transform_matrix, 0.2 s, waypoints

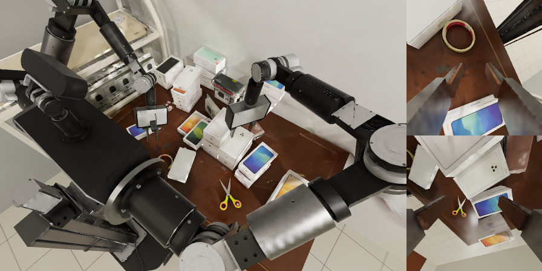R 410 -289 272, 0 0 -100, 85 -52 -1, 74. L 220 68 102, -42 -22 -88, -83 49 27, 34. Camera -21 -430 918, 42 33 -85, 61 -79 0
right matrix: 0.520 0.854 -0.005 0.410 0.854 -0.520 0.002 -0.289 -0.001 -0.005 -1.000 0.272; gripper: 0.074
left matrix: -0.369 -0.828 -0.422 0.220 -0.844 0.489 -0.222 0.068 0.390 0.274 -0.879 0.102; gripper: 0.034

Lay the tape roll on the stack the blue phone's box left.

right matrix: 0.520 0.854 -0.004 0.410 0.854 -0.520 0.003 -0.289 0.001 -0.005 -1.000 0.272
left matrix: -0.634 -0.686 -0.357 0.198 -0.667 0.719 -0.196 0.034 0.392 0.113 -0.913 0.086; gripper: 0.030
